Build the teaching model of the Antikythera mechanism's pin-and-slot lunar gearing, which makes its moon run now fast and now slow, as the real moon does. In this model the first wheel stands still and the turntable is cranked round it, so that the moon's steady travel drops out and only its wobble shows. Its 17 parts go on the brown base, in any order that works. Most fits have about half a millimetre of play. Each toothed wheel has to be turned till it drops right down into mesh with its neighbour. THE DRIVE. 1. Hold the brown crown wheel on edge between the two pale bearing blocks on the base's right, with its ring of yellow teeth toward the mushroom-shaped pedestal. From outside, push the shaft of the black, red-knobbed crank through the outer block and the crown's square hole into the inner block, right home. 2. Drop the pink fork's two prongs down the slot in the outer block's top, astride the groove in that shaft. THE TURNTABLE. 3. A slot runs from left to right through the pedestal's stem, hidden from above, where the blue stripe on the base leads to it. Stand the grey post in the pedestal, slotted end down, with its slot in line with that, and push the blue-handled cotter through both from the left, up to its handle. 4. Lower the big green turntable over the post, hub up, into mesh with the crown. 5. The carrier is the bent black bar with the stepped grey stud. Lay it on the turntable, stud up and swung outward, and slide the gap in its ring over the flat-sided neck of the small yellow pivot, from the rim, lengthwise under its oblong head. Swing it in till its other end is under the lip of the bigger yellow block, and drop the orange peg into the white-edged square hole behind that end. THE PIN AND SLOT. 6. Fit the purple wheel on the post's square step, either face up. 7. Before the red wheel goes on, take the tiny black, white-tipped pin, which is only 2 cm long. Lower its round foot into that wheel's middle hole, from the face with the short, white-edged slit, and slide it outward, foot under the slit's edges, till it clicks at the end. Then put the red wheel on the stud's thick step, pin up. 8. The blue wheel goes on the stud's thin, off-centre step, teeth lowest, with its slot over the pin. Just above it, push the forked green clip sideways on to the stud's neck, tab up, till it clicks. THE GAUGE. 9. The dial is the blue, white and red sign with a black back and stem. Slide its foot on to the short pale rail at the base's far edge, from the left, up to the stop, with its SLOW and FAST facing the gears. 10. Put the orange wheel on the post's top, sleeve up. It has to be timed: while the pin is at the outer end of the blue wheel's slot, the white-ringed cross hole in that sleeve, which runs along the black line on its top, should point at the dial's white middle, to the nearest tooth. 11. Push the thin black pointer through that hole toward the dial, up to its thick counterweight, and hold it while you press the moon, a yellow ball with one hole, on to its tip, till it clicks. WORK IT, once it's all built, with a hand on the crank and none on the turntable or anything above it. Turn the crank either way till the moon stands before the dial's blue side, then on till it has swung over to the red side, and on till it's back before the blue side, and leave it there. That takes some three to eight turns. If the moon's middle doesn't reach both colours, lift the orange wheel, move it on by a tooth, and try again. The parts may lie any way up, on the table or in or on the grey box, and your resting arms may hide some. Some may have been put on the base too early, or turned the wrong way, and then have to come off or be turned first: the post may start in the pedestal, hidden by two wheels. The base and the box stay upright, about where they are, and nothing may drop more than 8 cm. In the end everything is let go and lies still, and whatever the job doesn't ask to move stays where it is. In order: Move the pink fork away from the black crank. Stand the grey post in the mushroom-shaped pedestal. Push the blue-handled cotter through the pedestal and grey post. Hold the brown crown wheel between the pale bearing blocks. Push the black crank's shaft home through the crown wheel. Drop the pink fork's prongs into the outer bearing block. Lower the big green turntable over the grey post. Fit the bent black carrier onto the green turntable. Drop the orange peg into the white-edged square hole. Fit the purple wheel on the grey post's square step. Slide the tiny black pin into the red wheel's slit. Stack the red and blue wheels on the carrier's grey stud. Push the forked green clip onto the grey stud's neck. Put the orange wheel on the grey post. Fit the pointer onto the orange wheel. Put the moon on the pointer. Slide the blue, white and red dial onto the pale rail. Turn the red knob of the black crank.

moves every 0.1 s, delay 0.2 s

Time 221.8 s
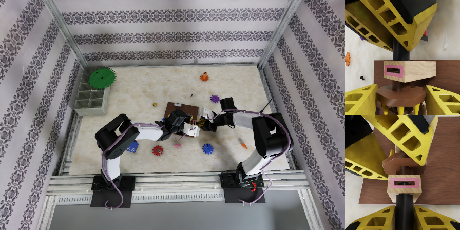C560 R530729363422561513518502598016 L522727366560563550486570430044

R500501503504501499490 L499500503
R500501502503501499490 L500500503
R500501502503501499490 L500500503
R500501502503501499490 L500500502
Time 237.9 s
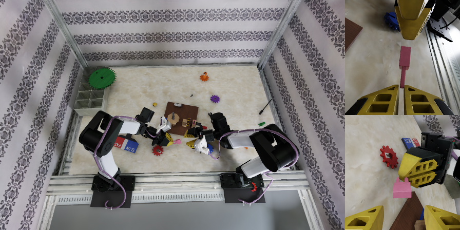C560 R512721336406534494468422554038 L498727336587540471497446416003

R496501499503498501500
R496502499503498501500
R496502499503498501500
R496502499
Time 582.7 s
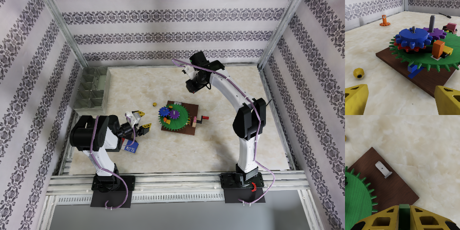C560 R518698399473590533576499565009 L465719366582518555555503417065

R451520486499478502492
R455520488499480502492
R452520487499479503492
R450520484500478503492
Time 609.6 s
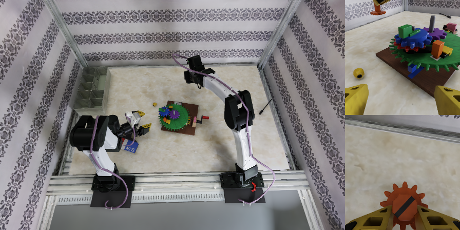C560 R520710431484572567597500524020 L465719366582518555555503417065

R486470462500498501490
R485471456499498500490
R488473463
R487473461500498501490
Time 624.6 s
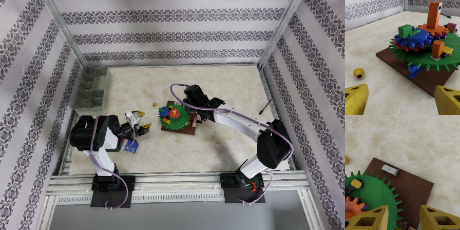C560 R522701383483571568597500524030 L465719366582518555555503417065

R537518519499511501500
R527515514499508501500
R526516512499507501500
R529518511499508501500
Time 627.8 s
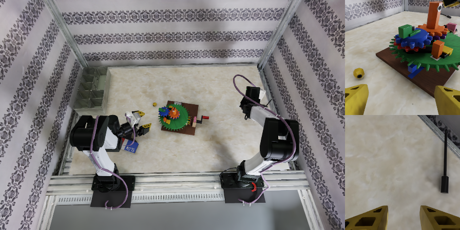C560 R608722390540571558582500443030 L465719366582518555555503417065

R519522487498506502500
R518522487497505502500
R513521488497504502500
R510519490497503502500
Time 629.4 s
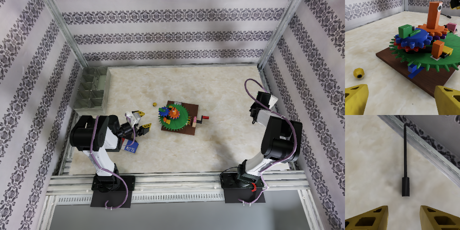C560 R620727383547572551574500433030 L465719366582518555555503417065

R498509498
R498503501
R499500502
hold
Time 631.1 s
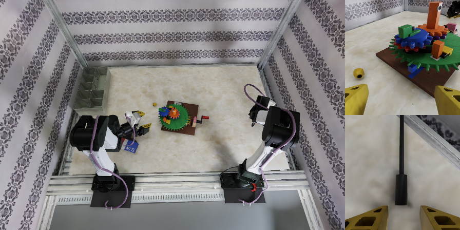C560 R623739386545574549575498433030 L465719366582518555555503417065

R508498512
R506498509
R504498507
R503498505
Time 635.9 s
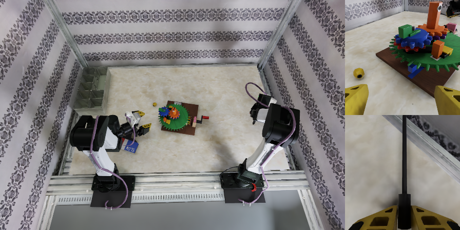C560 R626737389546572551575499434011 L465719366582518555555503417065

R498484496
R498485497498500501490
R498493496
R498501494497500501490
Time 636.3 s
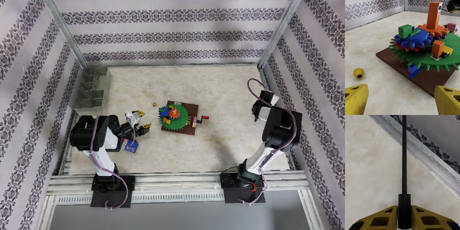C560 R626730390547571553575500433011 L465719366582518555555503417065

R497507494496500501490
R498507495496500501490
R498506496497500501490
R498506496
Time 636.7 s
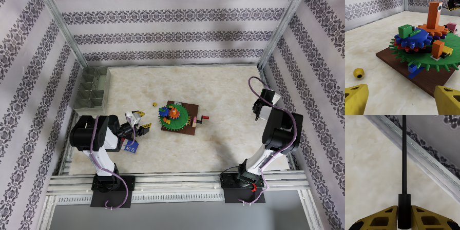C560 R626728390547571552575500433011 L465719366582518555555503417065

R499505497
R499504498
R499504498
R499503499
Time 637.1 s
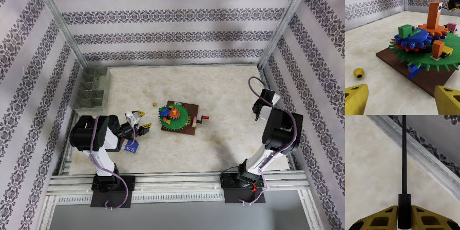C560 R626729389546572551575499433011 L465719366582518555555503417065

R499503499
R500503499
R500503499
R500503499
R499502499
R500502499
R500502499
R500502499
R499502500
R499502499
R500488500497500501490
R500474502496500501490
R501449506
R501429508501501500490
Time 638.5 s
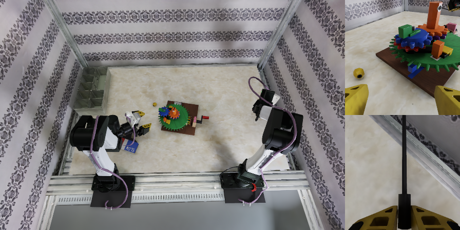C560 R626729389545575548575498434012 L465719366582518555555503417065

R489422510506501499490
R476426511509502499490
R463450510508501500490
R460467509507501501490
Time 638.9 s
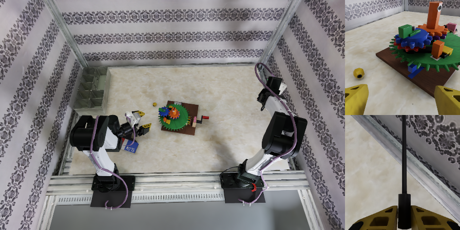C560 R624707395546571554575501434012 L465719366582518555555503417065

R464475508507502501490
R478477504507504500490
R477473507510504500490
R474471509512504500490
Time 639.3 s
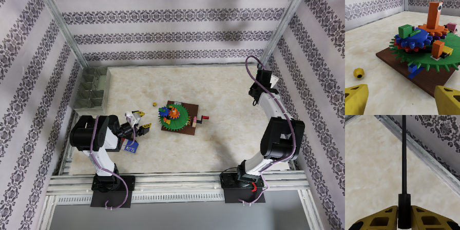C560 R609702398542570558578506437012 L465719366582518555555503417065

R465470512514502501490
R474471510512502500490
R475471509514503501490
R473470509515503501490
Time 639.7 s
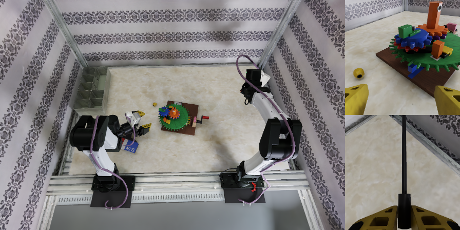C560 R598701400539569562579510440012 L465719366582518555555503417065

R464468511517502502490
R472471510516502502490
R474473508516503503490
R472474506516503504490
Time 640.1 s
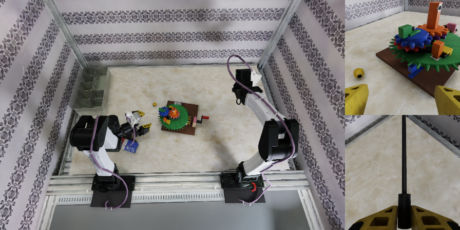C560 R586698403535565568580517443012 L465719366582518555555503417065

R464475505516503504490
R471478503514502504490
R473480501514503504490
R473481499514503505490
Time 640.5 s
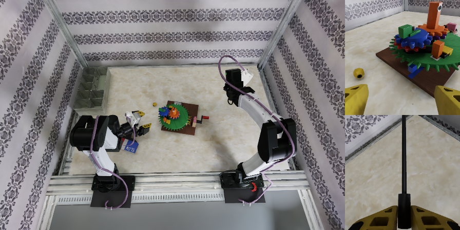C560 R574695404530560574581524447012 L465719366582518555555503417065

R466483497515502506490
R472484497513502505490
R473484496513502506490
R473483495514503507490
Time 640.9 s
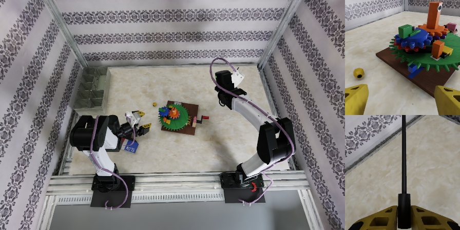C560 R563695403526557578581531451012 L465719366582518555555503417065

R465484492514502508490
R472485493512502507490
R474484492512502508490
R475486491513503509490
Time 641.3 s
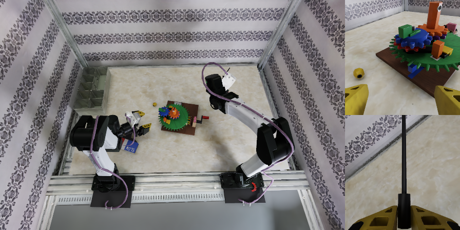C560 R551693401520552583581539456012 L465719366582518555555503417065

R468487488513502510490
R474486490511501508490
R475485489511502509490
R475487487512502510490
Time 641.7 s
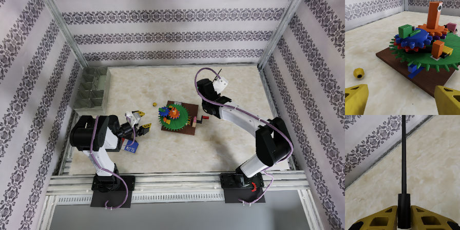C560 R540693397513548587579548461012 L465719366582518555555503417065

R469489482512502511490
R476489485510501510490
R478487485510502511490
R478488484510502512490
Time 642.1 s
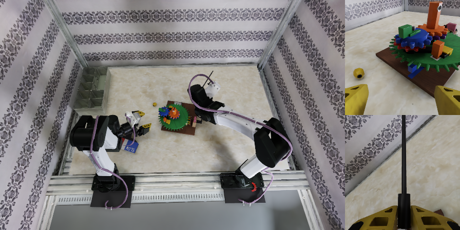C560 R529692392507544590576555467012 L465719366582518555555503417065

R472489479510501513490
R477490482509501511490
R480490482509502512490
R480491480509502512490
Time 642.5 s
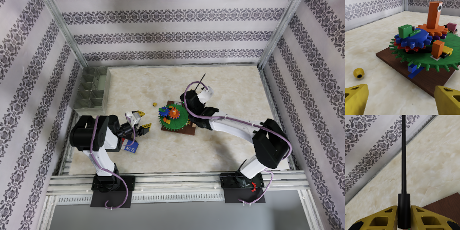C560 R519692386499540592572564473012 L465719366582518555555503417065

R474492474509501513490
R480492480507501511490
R483493480507501512490
R483495478506501513490
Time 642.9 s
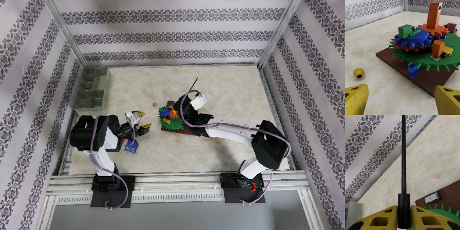C560 R510691379492535593566572479012 L465719366582518555555503417065

R479497471506500514490
R482495476505500512490
R485496476505501513490
R486497475505501514490
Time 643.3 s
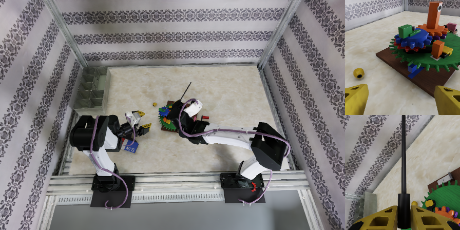C560 R502690370484531594559579484012 L465719366582518555555503417065

R482500469505500515490
R486499475504500512490
R488500475503501513490
R488502473502501513490
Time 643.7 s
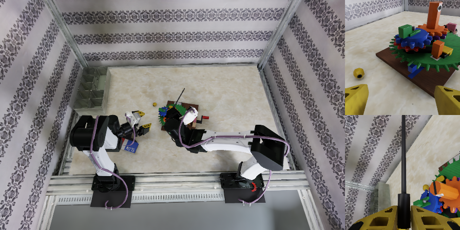C560 R495690361476526593549586489012 L465719366582518555555503417065

R485506465502499514490
R488506472502499511490
R492507473501500512490
R493506472501500513490
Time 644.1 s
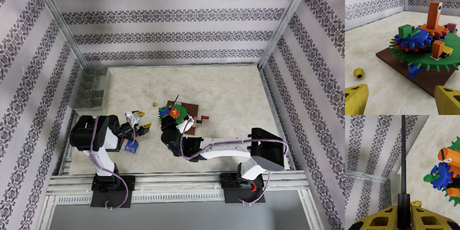C560 R489690351468522592539592491012 L465719366582518555555503417065

R490508464501499515490
R492508471501499512490
R495516477500500510490
R498522482500500508490
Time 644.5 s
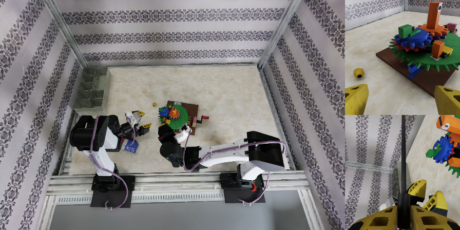C560 R484692339460518590528596493012 L465719366582518555555503417065

R499526482501500506490
R501526488501500504490
R504520498501501503490
R506516505501502502490
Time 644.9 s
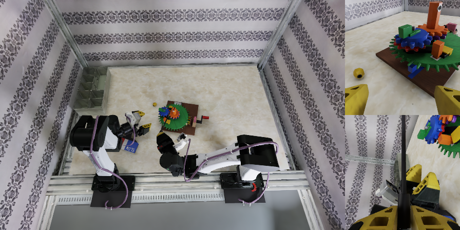C560 R483699334457518589525597493012 L465719366582518555555503417065

R506513505
R506512506
R508510508
R509510511
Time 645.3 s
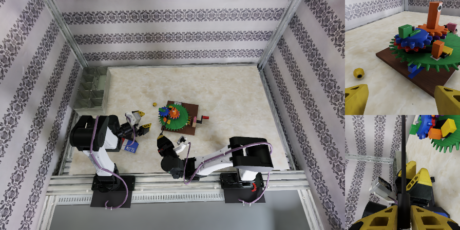C560 R483702334457516589523597493012 L465719366582518555555503417065

R508510511501502498490
R506511510500501497490
R505510507500500497490
R504509505500500497490
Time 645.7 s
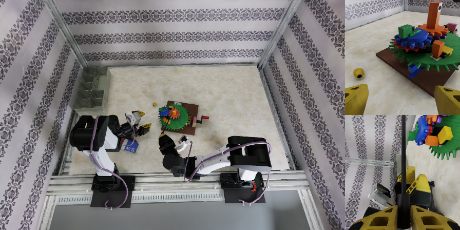C560 R485703337459516590521597493012 L465719366582518555555503417065

R504509503500499497490
R503508502500499497490
R503509502500499497490
R503508502500500497490
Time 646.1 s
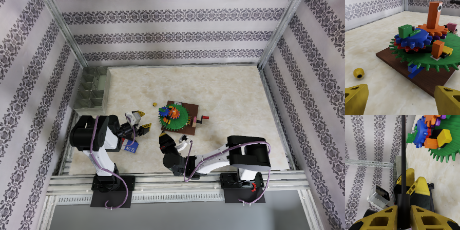C560 R485704338459516590521597493012 L465719366582518555555503417065

R503507502
R501504501
R501502501
hold
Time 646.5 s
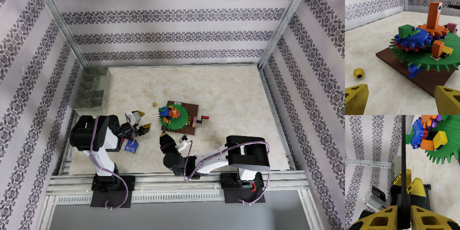C560 R486705338459517590523597493012 L465719366582518555555503417065

hold
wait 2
R501500500500498501490
R503500501500496502490
R503500501500496502490
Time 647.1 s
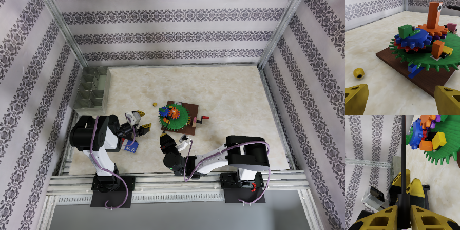C560 R486706339459517589524597493012 L465719366582518555555503417065

R502496501500495503490
R499491501500496504490
R499490502500497504490
R499488503500499504490
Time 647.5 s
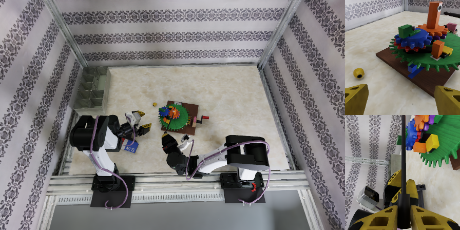C560 R488709339456518588526596493012 L465719366582518555555503417065

R499488503500499504490
R500488502500499504490
R500488501500499504490
R499488500501499504490
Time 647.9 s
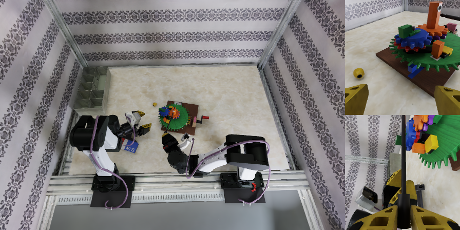C560 R488709341455519588526596493012 L465719366582518555555503417065

R499487500501500504490
R499486500501500504490
R500487500500500504490
R500488500500500504490
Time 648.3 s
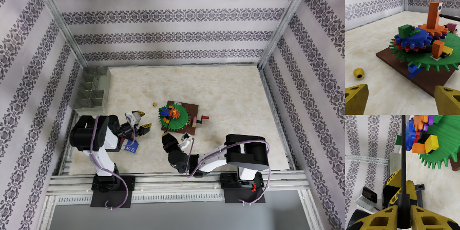C560 R488709341455518587526596493012 L465719366582518555555503417065

R500490500500500503490
R499497500
hold
hold
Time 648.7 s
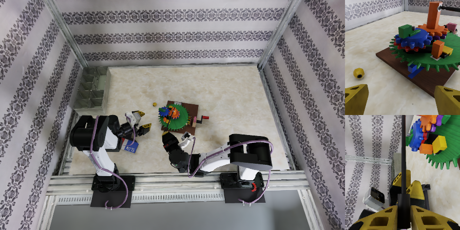C560 R488706341454517587522597493012 L465719366582518555555503417065

hold
R500501501501500502490
R500501501501501504490
R500501502501501503490
R501505502
R502507502
R502508502
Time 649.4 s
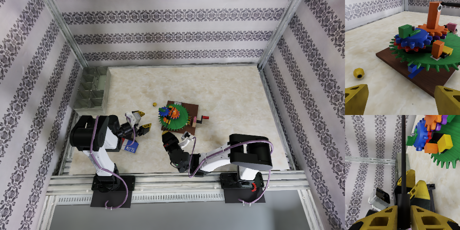C560 R487704341454514588518598494012 L465719366582518555555503417065

R502509503
R502509503500500498490
R502509503
R503509503
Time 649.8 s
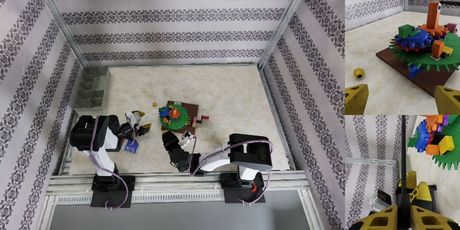C560 R488703341454514588517598494012 L465719366582518555555503417065

R503510503
R504510503
R504509503
R504509503
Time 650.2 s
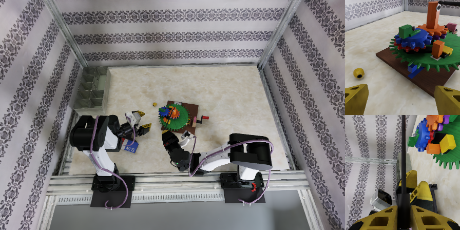C560 R487703342453514587517598494012 L465719366582518555555503417065

R504510503
R504509503
R504509503
R504508503
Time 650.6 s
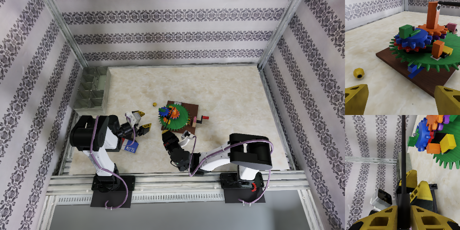C560 R487704342453514587517598494012 L465719366582518555555503417065

R504506503
R504503503
R504502502
R504501501
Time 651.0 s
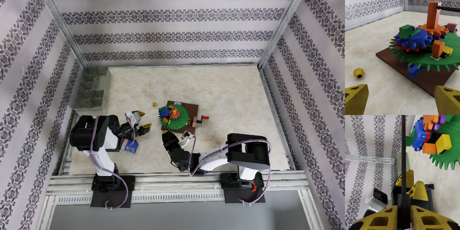C560 R487706342452515587519598494012 L465719366582518555555503417065

R504501501
R504501501
R504501501
R504501501
R503501501
R503501501
R503501501
R503501501
R498500498501504501490
R493500495502505502490
R491499495502506503490
R491493494501505504490
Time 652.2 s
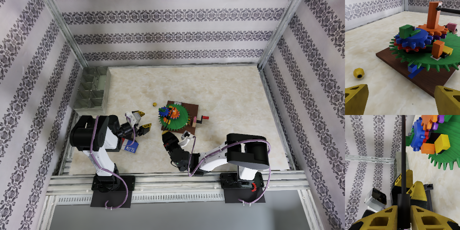C560 R487708341454515587521598494012 L465719366582518555555503417065

R489486492501501507490
R487485490500498507490
R482487488499494506490
R480488489499491506490
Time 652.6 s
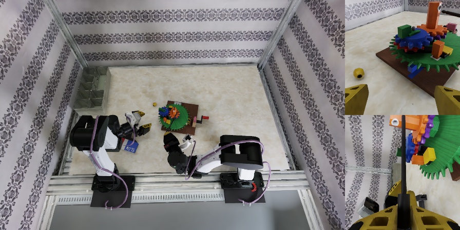C560 R491709343465513593522597494012 L465719366582518555555503417065

R478488490498490506490
R478489491498489506490
R478489492498489505490
R478489492498489505490
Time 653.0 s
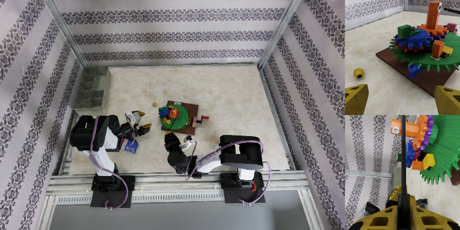C560 R492709343467513594521598494012 L465719366582518555555503417065

R478489492498489505490
R478489493498489505490
R478489493498489505490
R479489493498489505490
R478489493498489505490
R478489492498488505490
R478489492498488505490
R477489492498488505490
R478489492498489505490
R480488492499490505490
R483489493499491505490
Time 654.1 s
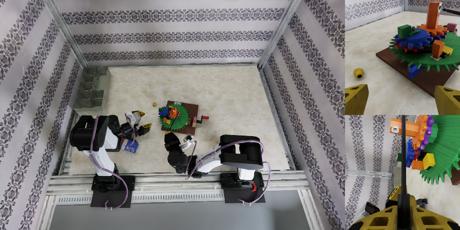C560 R491708343465513593521598494012 L465719366582518555555503417065

R487494494499493503490
R491497496500495502490
R494498498500497501490
R497499499
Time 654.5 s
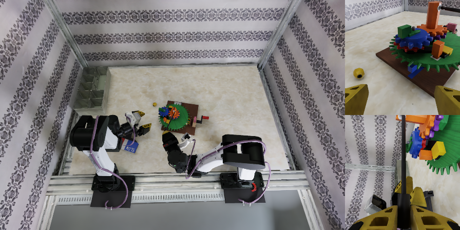C560 R488706342460513591518598494012 L465719366582518555555503417065

R497499499
R497499499
R497499499
R497499499
R497499499
R497499499
R497499499
R497500499
R498500499
R498500499
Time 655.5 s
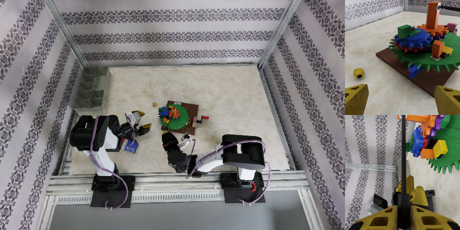C560 R488706342460512591517598494012 L465719366582518555555503417065

hold
hold
hold
hold
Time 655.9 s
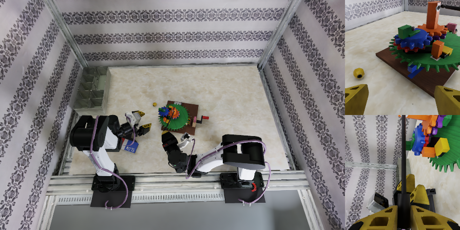C560 R487706342459512590517598495012 L465719366582518555555503417065

R499501498
R497501496
R495502494
R497504494
R504508497500504497490
